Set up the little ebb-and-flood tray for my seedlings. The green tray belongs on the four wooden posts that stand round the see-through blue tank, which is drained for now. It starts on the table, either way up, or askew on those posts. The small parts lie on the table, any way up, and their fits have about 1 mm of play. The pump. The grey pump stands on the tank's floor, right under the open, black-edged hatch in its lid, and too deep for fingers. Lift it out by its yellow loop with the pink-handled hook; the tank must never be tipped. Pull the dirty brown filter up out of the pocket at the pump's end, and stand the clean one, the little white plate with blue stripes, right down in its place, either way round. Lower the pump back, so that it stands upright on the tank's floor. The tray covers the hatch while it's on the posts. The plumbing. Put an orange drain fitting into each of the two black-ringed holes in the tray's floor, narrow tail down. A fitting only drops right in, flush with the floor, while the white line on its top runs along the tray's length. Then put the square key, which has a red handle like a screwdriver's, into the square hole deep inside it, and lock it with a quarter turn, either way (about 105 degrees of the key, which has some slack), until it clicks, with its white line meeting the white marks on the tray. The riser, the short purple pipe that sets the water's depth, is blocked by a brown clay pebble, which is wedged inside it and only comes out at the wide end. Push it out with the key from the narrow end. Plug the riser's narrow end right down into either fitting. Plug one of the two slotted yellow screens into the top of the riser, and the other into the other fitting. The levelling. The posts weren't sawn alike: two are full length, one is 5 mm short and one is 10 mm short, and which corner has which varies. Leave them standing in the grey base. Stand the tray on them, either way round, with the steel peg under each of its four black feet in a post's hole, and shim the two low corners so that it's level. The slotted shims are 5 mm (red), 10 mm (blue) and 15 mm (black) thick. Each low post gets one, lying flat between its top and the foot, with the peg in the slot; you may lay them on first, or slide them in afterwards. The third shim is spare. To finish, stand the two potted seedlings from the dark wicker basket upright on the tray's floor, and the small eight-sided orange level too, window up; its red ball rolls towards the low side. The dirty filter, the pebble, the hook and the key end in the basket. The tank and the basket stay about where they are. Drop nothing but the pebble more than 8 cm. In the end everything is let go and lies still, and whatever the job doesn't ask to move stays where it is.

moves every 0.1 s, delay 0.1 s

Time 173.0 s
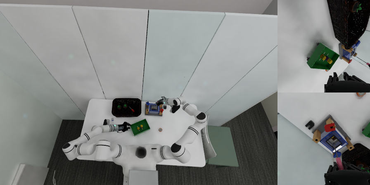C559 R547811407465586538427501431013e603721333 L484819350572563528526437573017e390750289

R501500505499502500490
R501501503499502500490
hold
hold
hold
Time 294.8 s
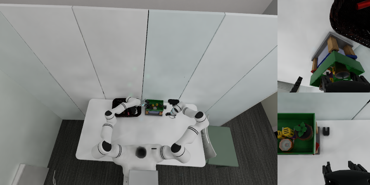C559 R581835381500598520600501496051e603720333 L532822406554579527456500590058e448749346

R505506473 L472484493
R502513474 L472491493
R502507486 L469498493
R501502498 L466504489
L462507487
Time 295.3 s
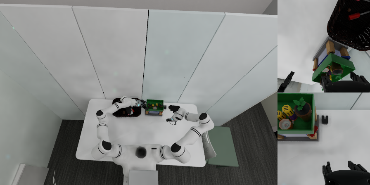C559 R581837369500598521600500497051e607716329 L521816401555579527457499590058e434746345

L474504493e479509488
L475505494e481510487
L472506488
L466508486
L475504492
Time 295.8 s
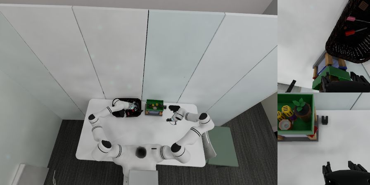C559 R582837370500598521600500497051e607716329 L506819395554580527456499590058e421750339

L481502494
L482501494
L481503494
L486502496
L489501497
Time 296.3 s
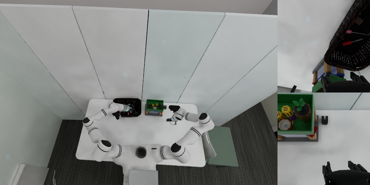C559 R582837370500598521600500497051e607716329 L497821392554580527456499590058e413750334

L491500498
L492500498
L494499499
L494499499
L494499499
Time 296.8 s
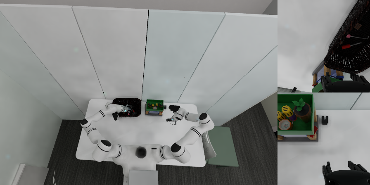C559 R582837370501598521600500497051e607716329 L493822390554580527456499590058e410750331

L494500498
L496500499e499504496
L498499500
hold
hold
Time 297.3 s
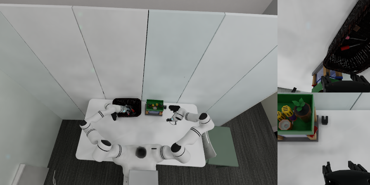C559 R582837370501598521600500497051e607716329 L491822390554580528456499590058e409751329

hold
hold
hold
hold
hold
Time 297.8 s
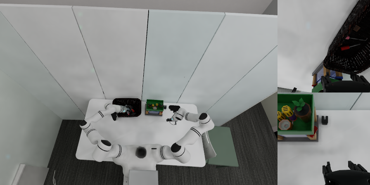C559 R582837370501598521600500497051e607716329 L491822390554580528456499590058e409751329

hold
hold
hold
hold
hold
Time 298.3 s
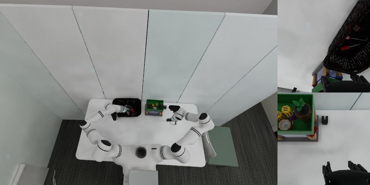C559 R582837370501598521600500497051e607716329 L491822390554580528456499590058e409751329

hold
hold
hold
hold
hold
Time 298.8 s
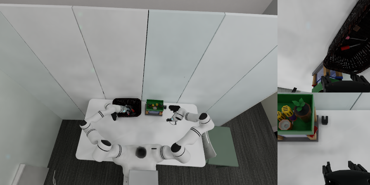C559 R582837370501598521600500497051e607716329 L491822390554580528456499590058e409751329

done
